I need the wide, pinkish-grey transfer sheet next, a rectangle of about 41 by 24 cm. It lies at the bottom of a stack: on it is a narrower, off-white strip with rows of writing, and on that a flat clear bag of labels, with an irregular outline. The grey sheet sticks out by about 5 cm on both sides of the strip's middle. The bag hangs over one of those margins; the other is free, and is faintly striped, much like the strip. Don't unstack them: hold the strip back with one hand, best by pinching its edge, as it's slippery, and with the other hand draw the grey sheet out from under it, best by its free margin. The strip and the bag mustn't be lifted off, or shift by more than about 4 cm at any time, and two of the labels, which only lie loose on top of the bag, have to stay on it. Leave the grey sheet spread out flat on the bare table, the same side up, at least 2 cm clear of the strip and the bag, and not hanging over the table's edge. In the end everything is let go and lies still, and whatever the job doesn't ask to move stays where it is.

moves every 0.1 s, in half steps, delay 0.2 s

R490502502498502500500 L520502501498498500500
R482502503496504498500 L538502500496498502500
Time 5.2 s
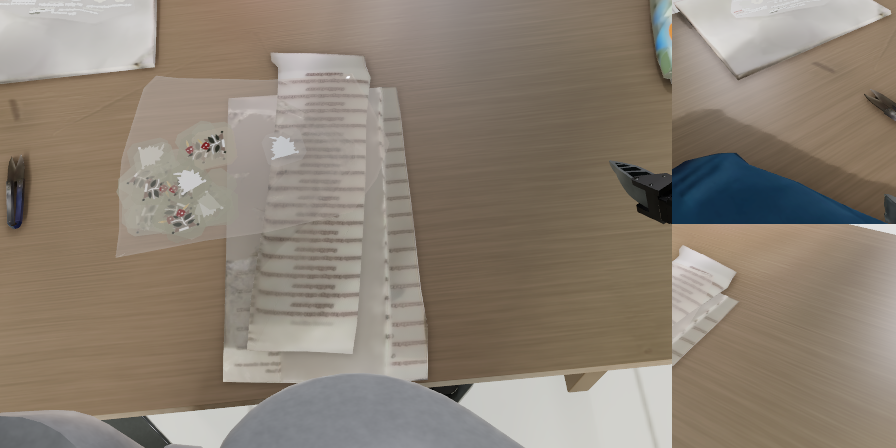C564 R565663346455556569584501554082e568582245 L322664336538558572588501452083e333602225

R472502503494504498493 L560502497494498502492
R468502503492506498493 L570504497494498502492
R478502501 L548502498
R478500501496502498495 L546502498496498502500
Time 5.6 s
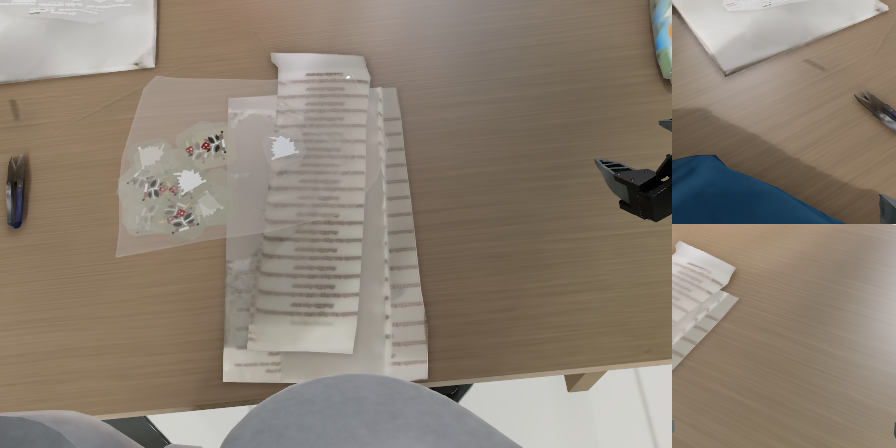C564 R559664347458560568586503550076e568581243 L333665336535562570589501454075e335603221

R474506503494506498500 L558506499494494502500
R468504505494506498500 L572504497494498502500
R468504503494506498500 L572506495494498502492
R466504502494506498500 L574506497494498502492
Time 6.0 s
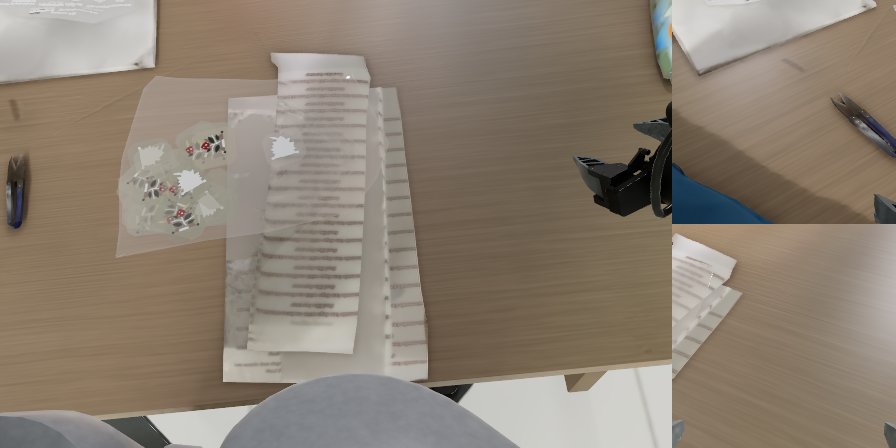C564 R555665348462563568588503547072e568580242 L342666336532565569590501457075e336603218

R464506502492506498500 L578508495492498500500
R476502503494504500500 L552504498
R476502505496504500492 L552502500496500500500
R472506507494506498492 L564506501494496502500
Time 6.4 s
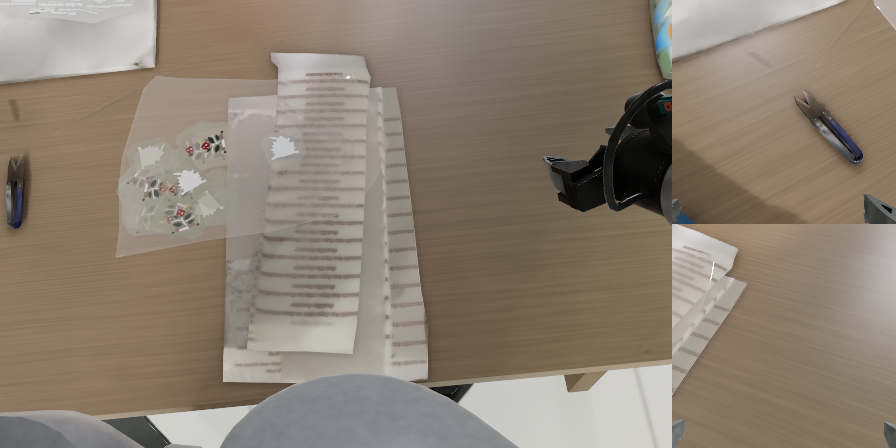C564 R549667348465567566590504543072e567580242 L356667335530568567591500459068e336604218

R460506506494504498500 L582504500494500502500
R474504505 L554502498
R474506503496504500495 L552502498496500500492e497514514
R472510505492506498495 L562508499492496502492e493514524
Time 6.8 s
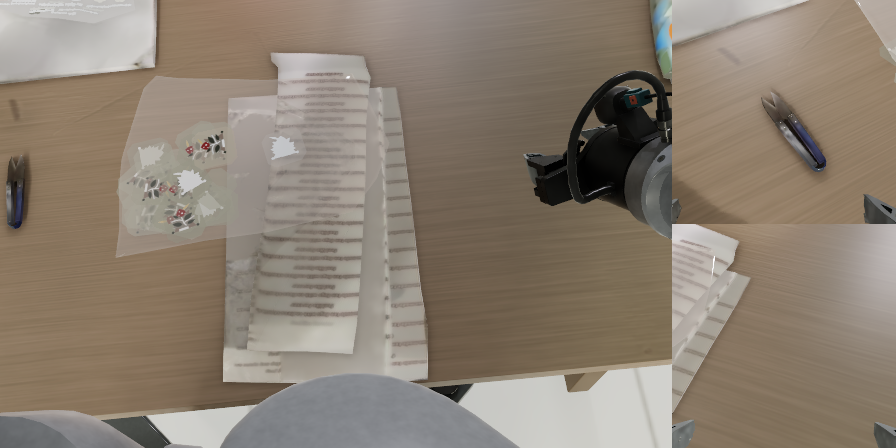C564 R543668349470570564592504539064e568581243 L368669335527572564592499462066e336605220

R460508506492504498500 L580506502494498502500
R472504505 L554502500
R472506505496502500500 L556504498496502500500
R472512505494506498500 L564508501494498502500
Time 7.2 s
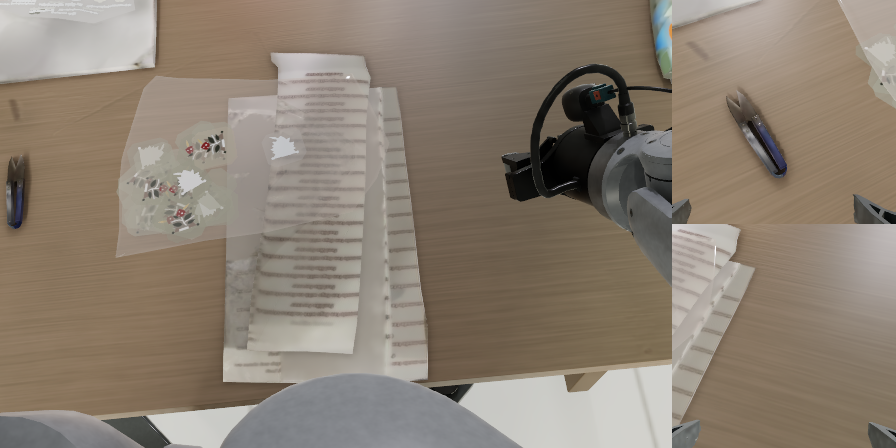C564 R538670350473573562593504536060e568582245 L379670335525574562593499464060e334606226

R462512506494506500500 L578508499494500502500
R472506503 L552504498
R474508505494502500492 L550506498496502504492e473416601
R472514505492506498492 L562510501492496504492e491304704
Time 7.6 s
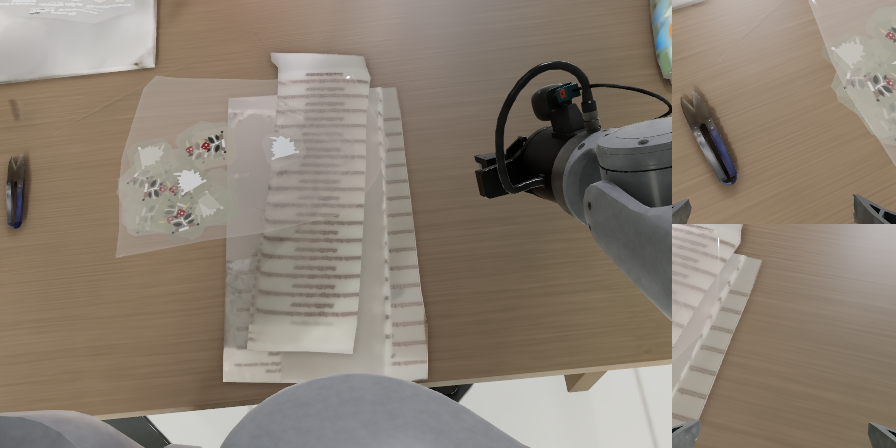C564 R533672351476576560595505532060e568584248 L390672335523577560594499466060e331598241

R462514506494506498495 L564512497492500510500
R472508505 L557520489492506508500e533406648
R474510505496502500495 L565524481490508504495
R474516505492504498500 L562518495492498502495
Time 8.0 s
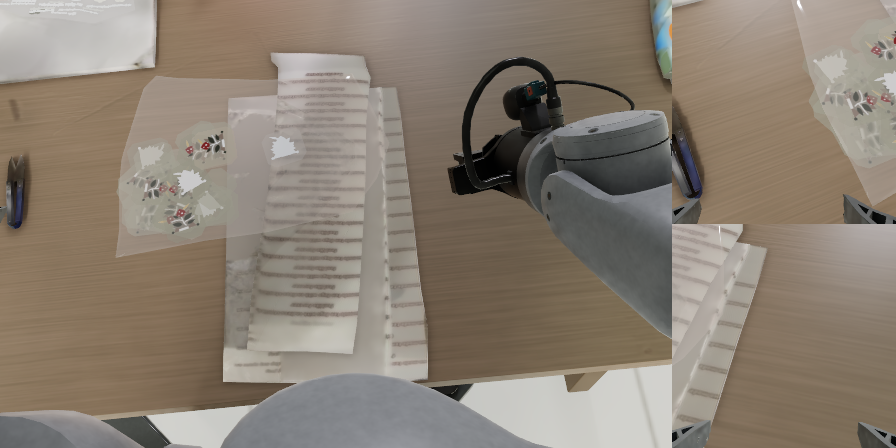C564 R528675351481579558596504527052e568587252 L403673336519580557595498470051e334577271

R464518504492504498500 L578518495492502504500
R474510505 L552514494494502504500
R474512503496502500500 L552514496496502502500
R476520503492506498500 L560520499494496502500
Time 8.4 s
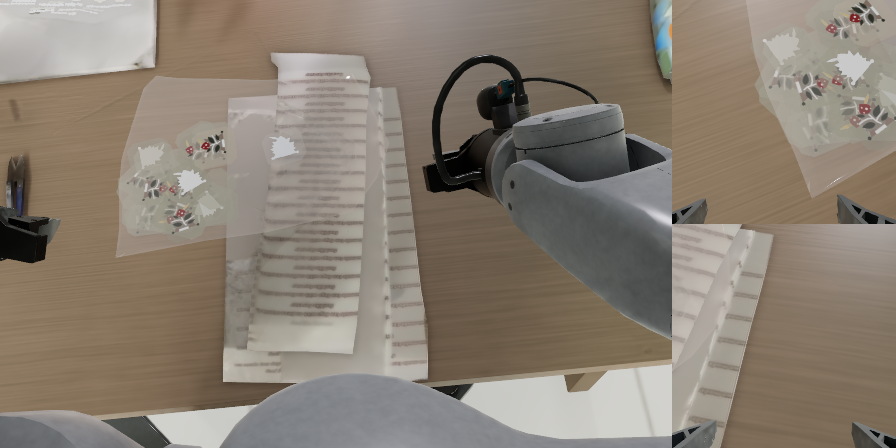C564 R523678352483582555597504524049e568590257 L414676335518583554596499470048e342575287

R466522504492506498500 L574522495492498502500
R476514505 L552514496e560492557
R476516503496502500492 L550516498496500502492e568490555
R478522503492506498492 L556520500494498504492
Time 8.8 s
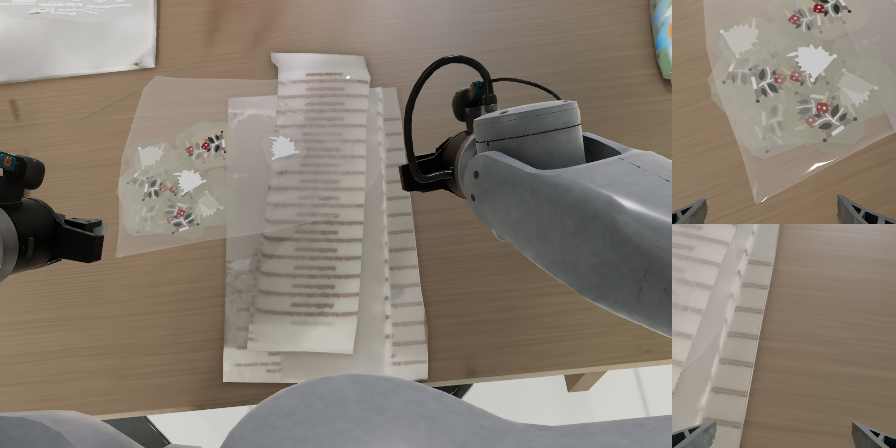C564 R519682353487585552598503519047e567593262 L426680335515585550597498474046e355576302

R470528501492504498495 L574524499494500502500
R480518501 L550516498e568496539
R482522499494504500495 L548520496496500502500e575490535
R482528501492508498500 L554524502494498506500
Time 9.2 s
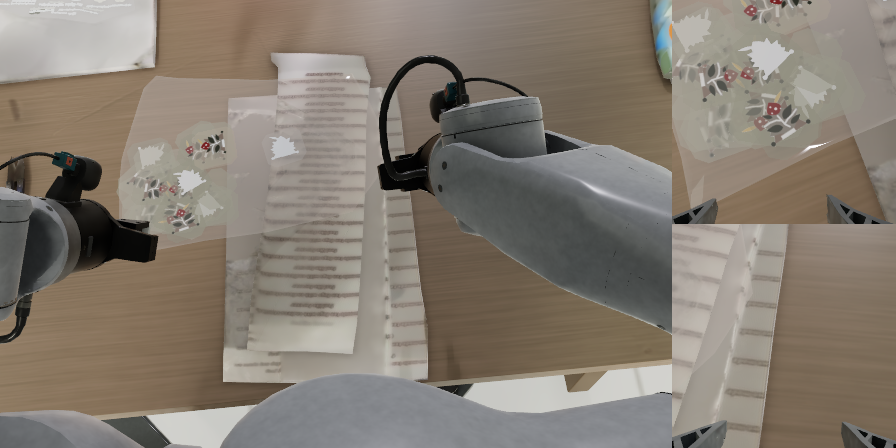C564 R515686353490587549599502517041e566597267 L436683334514587547597498476040e367577310

R474532501492506500500 L568528501494498502500
R474532501492504500500 L568532497494498502492e587514528
R480530501492504498500 L560534497492496502492e589506522
R482526499494504498500 L548526502
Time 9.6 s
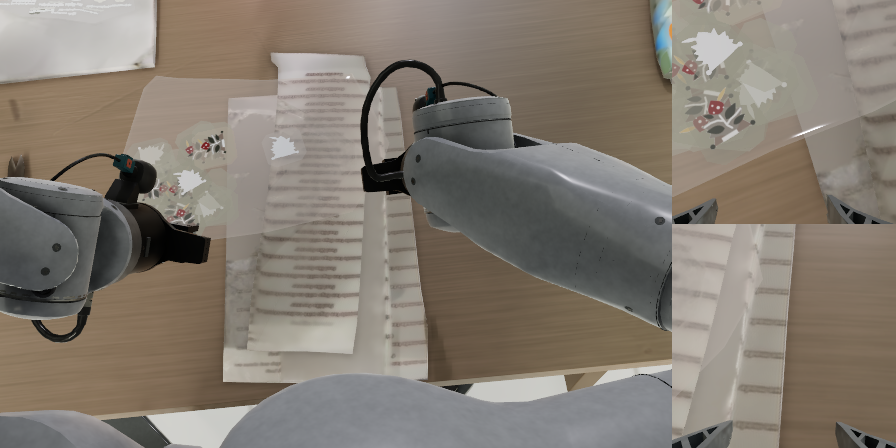C564 R511692354494590544599501511037e564601273 L449690334510590542598499479035e383579316

R486522499494504498500 L536524502498498502500
R490518498 L530522495e554500504
R492516500496502500500 L526518497496500500500e554488502
R496514498 L518512503
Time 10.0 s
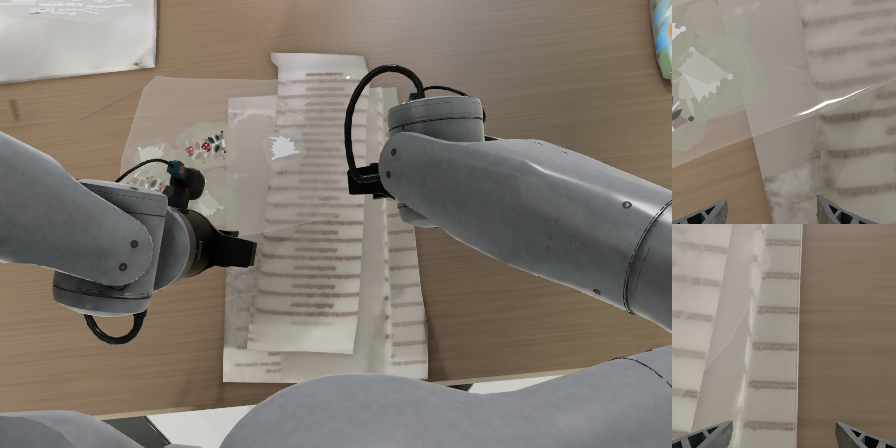C564 R509695354496591541600501508037e562604277 L457695334509591540598499481033e394580318

R496510500 L510508504
R498508498 L508510498498498502500
R498508498498502500500 L508510498e528494499
R498508498 L512510499e528492499
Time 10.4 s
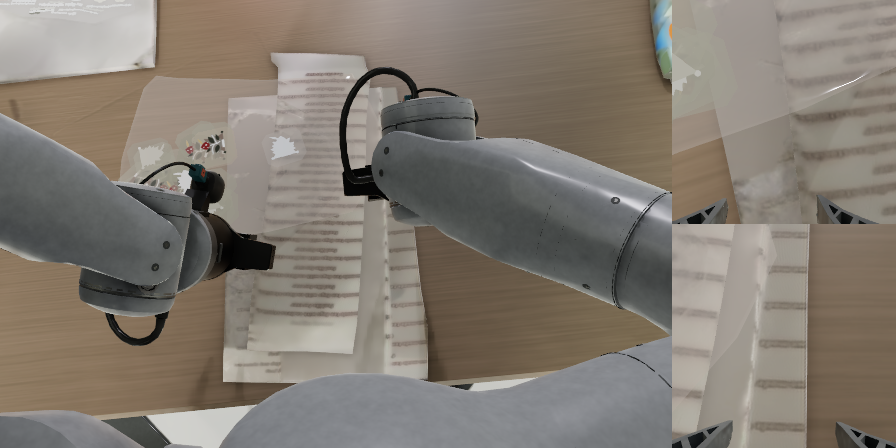C564 R508697354496591540600501508037e561605278 L459697335508592539598500481033e400580319

R498508500 L508506504
R498508498498502498500 L506508502
R498508498 L506510498498500500500
R496506498 L504508496
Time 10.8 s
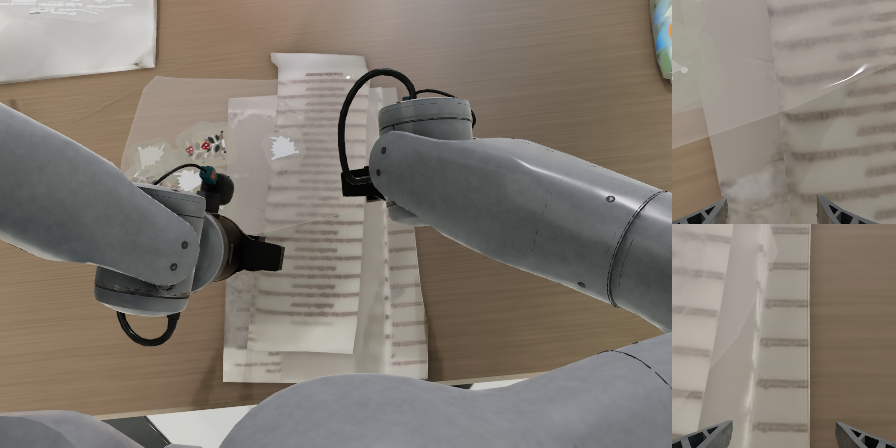C564 R508698354497592540600500506037e561606279 L461698335508592539598500481033e403580319

R500504498 L502504498
Le510496498
Le510494498
hold
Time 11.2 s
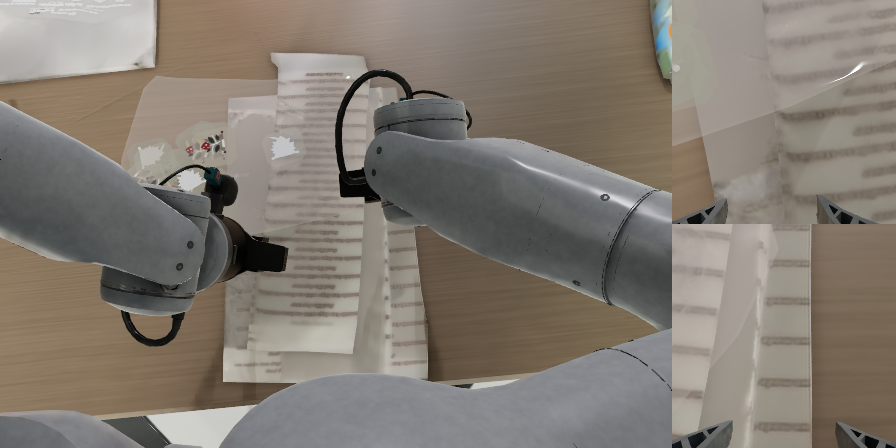C564 R507698354498592540600500506037e561606279 L461699334508592538598500481033e404580319

hold
hold
R506522506 L506520504
R509538512 L508538506
R508536510 L506538500
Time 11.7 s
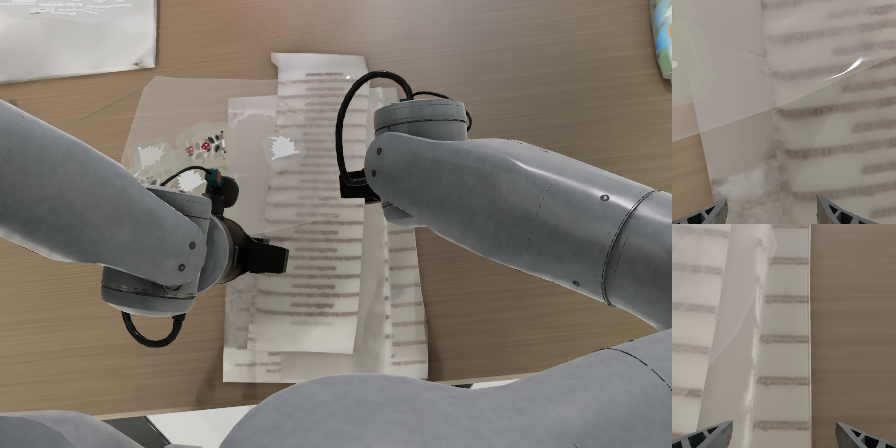C564 R508701355498592540600500506037e560607280 L462701336508592539598500481033e405582319

R504530508 L506532498
R502526506 L506528500
R504524502 L504526498
R502520502 L502522498e518508497
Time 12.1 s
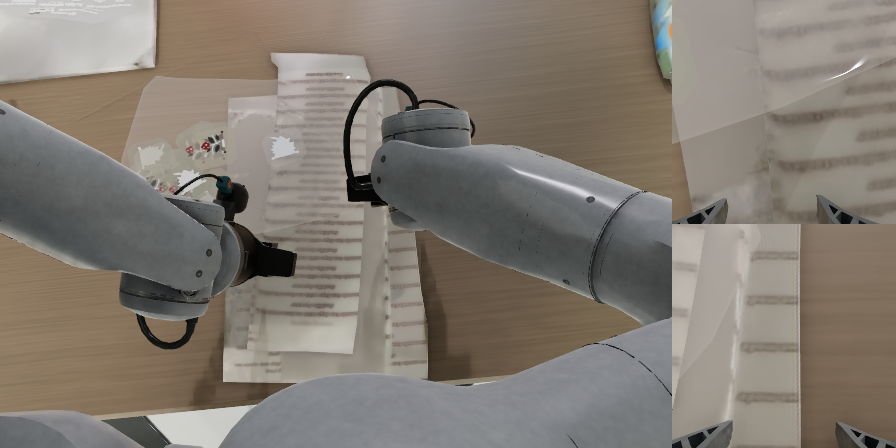C564 R509707357498592539600500506037e559609281 L463706336508592539598500481033e408586319

R502516502 L502518498e518504497
R500510502 L500510500
R500508502 L502508498
R500508502500498500500 L502512496
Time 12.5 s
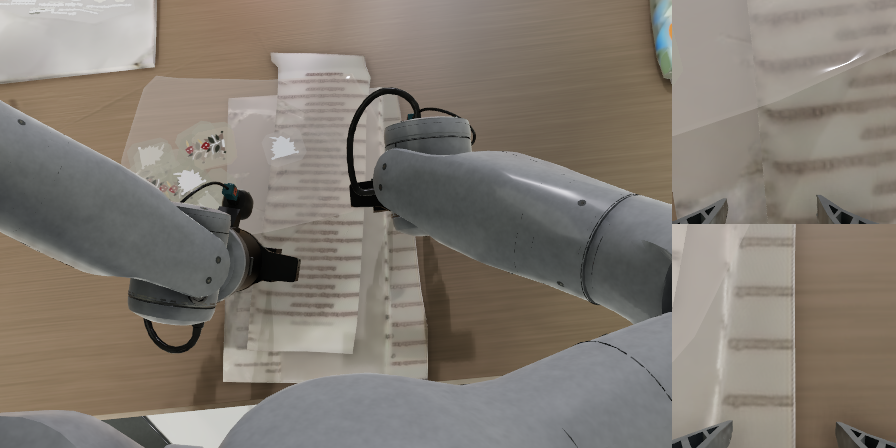C564 R510710357498592539600500506037e558610282 L463709337508592539598500481033e410588318

R500510502 L500514496
R500510500 L500514496
R500510500 L500510496
R500504500500500500464 L500506498498500502468
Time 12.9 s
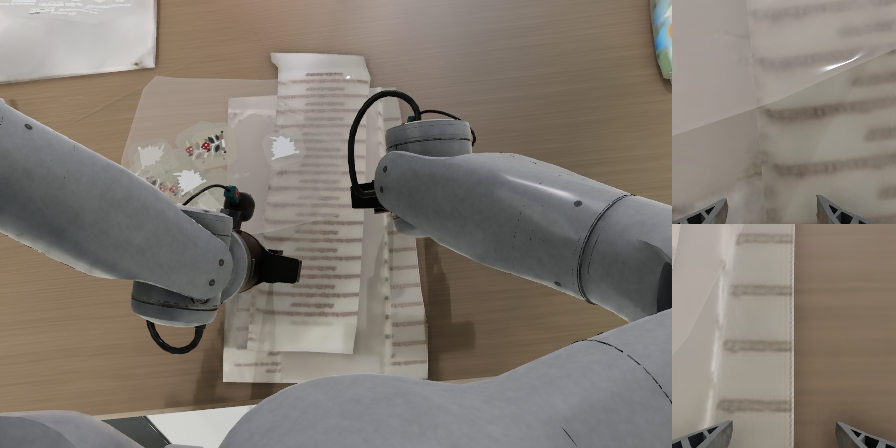C564 R510712357497592539600500507037e557611283 L463711337508592539598500481033e411589318

R500500500500500500464 L500504498498498500468
R498500500500498500479 L502502496500500500483
R498500500500498500493 L500502496500500500492
R500500500500500500493 L500502496500500500492
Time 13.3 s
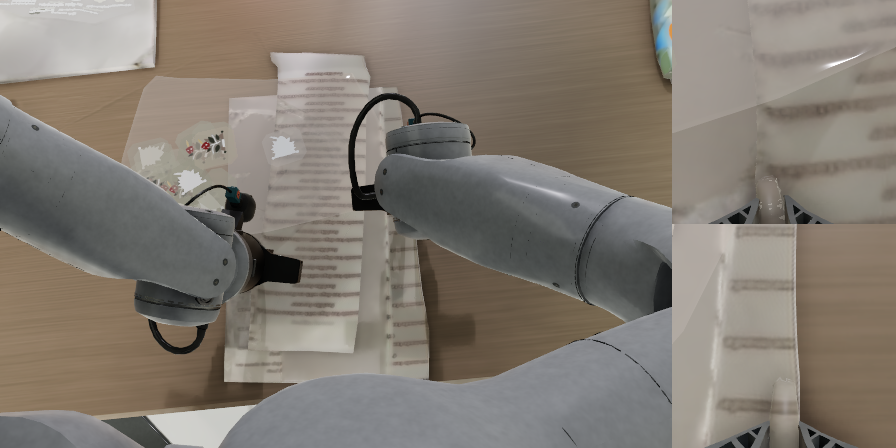C564 R510712357497592539600500507009e557611283 L463712337507592539598500481009e412589318

R500500500500500500493 L500502498500500500492
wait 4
R502496502 L500496498
R506494502 L500490500
R510492504 L500490502
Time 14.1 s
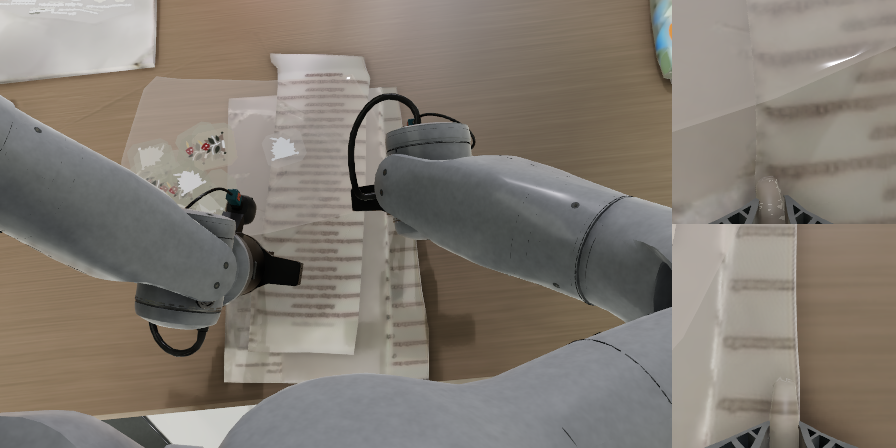C564 R510712357497592539600500507009e557611283 L463712336507592538598500481009e412588318

R514494505 L500492506
R514494505 L500496504
R516494505 L500496504
R516496507 L500494504
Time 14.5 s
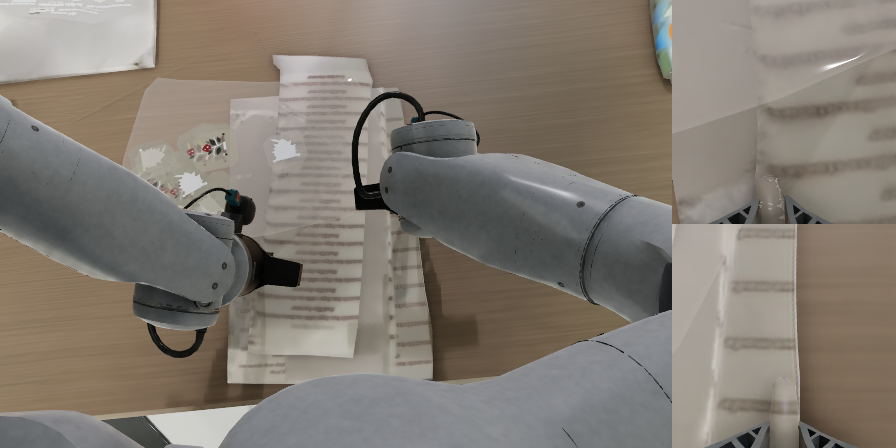C564 R511712357497592539600500507009e558611282 L463711336507592539598500481009e412588318

R514496507 L500494504
R510496504 L500498502
R506496504
R504496504
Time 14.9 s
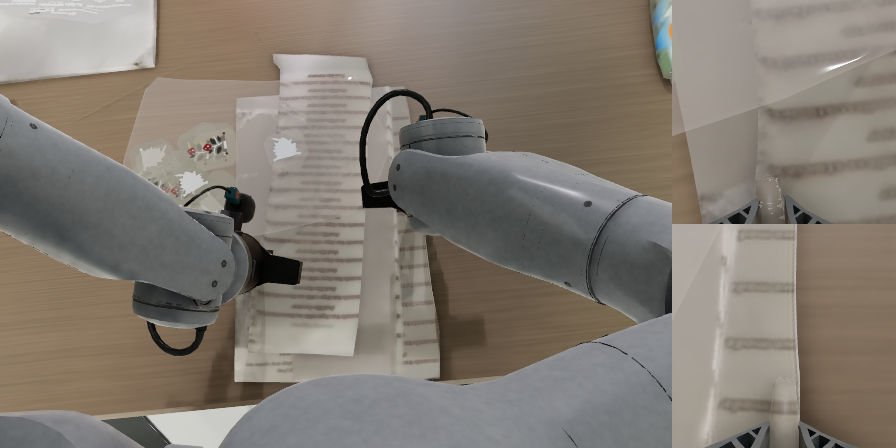C564 R513712358497592539600500507009e558610282 L463711336507592539598500481009e412587318

R504496504
R504498502
hold
hold
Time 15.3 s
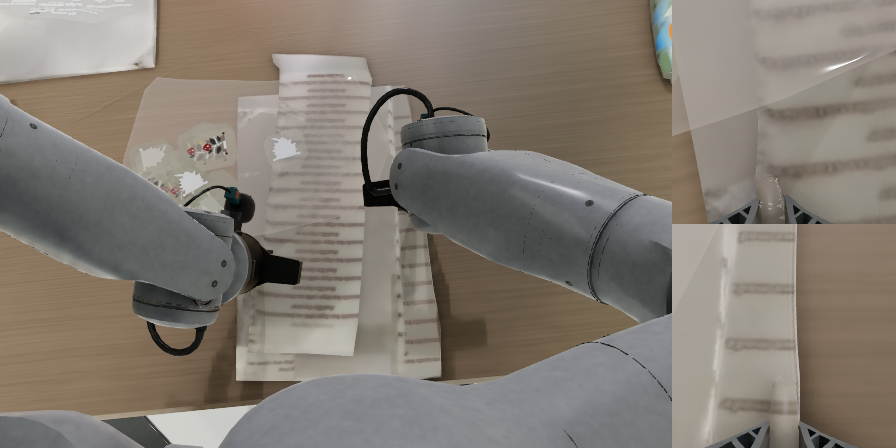C564 R513711358497592539600500507009e558610282 L463711336507592539598500481009e412587318

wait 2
R518498505
R536498508
R559498513
R571498513
R554500508
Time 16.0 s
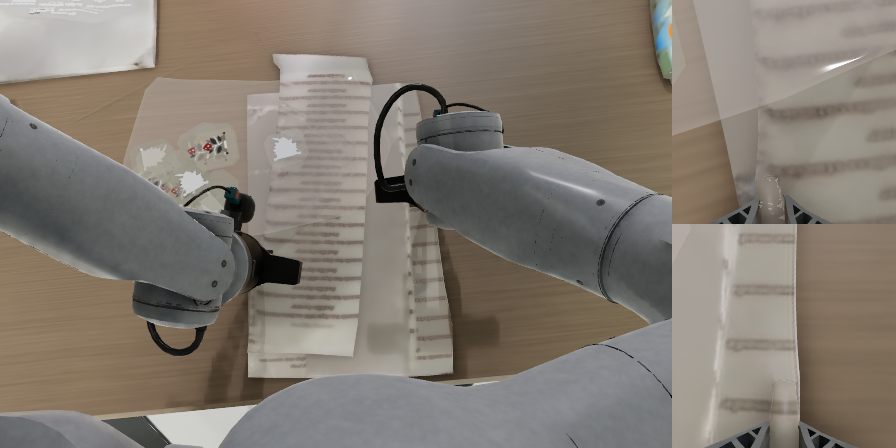C564 R521711360496592539600501508009e559608280 L463711336507592539598500481009e412587318

R554502508
R560502511
R568500511
R566500511
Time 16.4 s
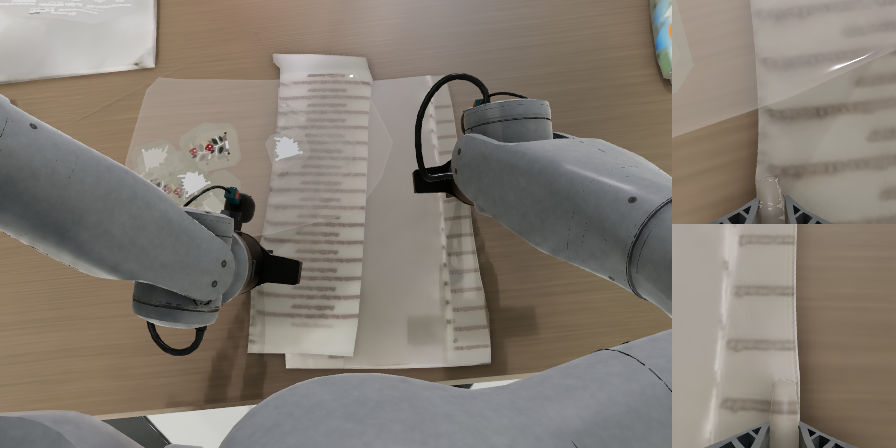C564 R531710362497592539600501508009e561607279 L463711336507592539598500481009e412587318

R570502511
R568502511
R566502509
R568502511 Le492506502
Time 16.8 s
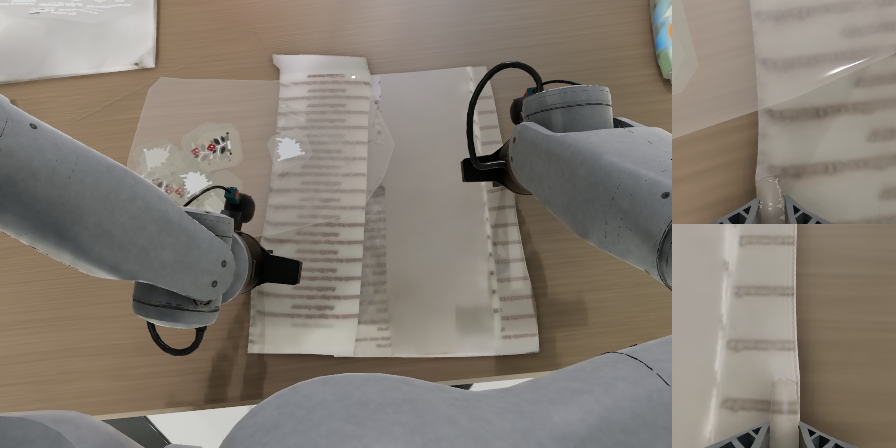C564 R544710365497592539600500507009e561605278 L463711336507592539598500481009e412588318

R564502511 Le492506502
R563502513
R563504513
R562504511
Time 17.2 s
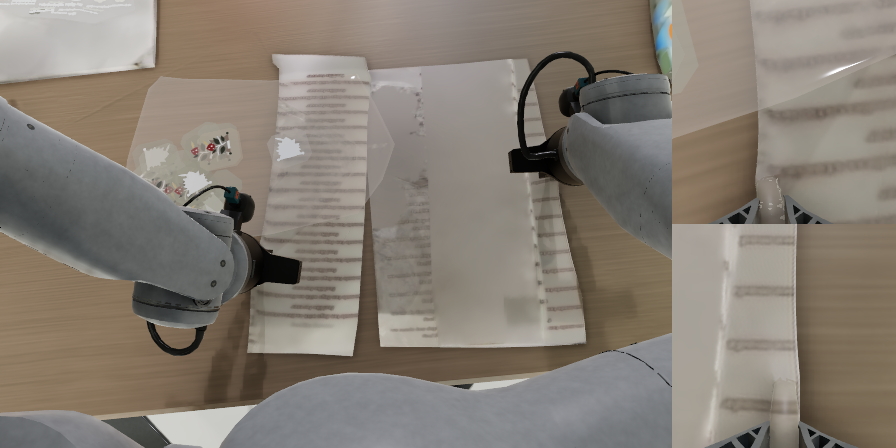C564 R559710368497592539600500507009e561605279 L463711336507592539598500481009e411588318

R550504510
R538504510
R532504509
R524504507
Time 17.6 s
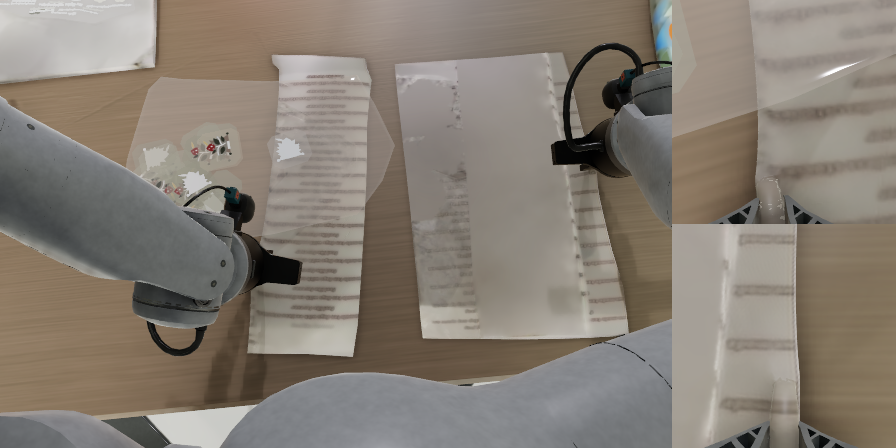C564 R570711370497592539600500507009e559606281 L463711336507592539598500481009e411588318

R518504507
R514504505
R510504504
R508502504
